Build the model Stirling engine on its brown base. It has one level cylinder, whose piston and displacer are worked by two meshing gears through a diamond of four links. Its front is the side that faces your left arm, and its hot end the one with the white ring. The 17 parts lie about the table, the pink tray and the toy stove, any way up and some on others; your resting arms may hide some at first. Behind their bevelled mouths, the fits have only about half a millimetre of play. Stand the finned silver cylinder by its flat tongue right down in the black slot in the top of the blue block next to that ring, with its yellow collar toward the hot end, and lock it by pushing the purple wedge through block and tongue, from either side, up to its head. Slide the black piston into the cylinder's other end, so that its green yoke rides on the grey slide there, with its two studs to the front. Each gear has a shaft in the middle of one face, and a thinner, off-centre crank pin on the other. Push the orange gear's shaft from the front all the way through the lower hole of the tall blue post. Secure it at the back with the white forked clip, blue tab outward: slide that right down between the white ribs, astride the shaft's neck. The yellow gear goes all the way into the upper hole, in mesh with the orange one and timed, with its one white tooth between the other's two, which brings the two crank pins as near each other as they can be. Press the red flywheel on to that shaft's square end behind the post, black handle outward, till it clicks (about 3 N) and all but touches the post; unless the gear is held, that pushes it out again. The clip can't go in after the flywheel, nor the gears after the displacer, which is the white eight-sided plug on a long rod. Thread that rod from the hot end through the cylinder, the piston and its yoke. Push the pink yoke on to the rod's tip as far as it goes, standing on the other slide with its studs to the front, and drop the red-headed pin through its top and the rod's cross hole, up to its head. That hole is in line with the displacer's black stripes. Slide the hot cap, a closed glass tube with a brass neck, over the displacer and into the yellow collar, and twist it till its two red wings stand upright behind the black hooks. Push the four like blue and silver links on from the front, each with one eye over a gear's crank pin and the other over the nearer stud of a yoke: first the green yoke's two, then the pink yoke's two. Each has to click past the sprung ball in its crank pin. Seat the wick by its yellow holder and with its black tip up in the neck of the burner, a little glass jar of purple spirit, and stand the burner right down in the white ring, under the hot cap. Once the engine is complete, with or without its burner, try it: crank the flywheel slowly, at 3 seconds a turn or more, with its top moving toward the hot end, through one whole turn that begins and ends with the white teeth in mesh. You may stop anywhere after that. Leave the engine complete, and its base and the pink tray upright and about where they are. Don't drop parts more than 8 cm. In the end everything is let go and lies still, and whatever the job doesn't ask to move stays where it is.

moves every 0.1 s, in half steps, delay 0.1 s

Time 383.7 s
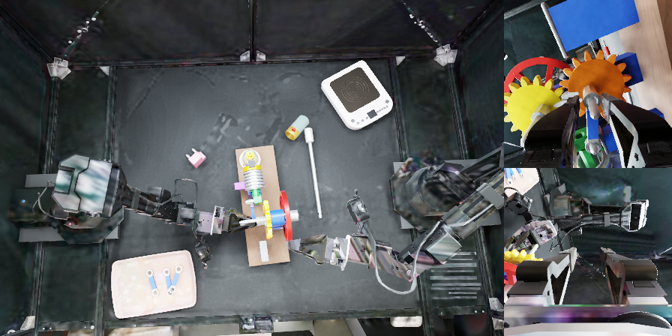C576 R521693257403518518484402510027 L506743273599510489494595532026

hold
hold
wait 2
L482496503
L466496504
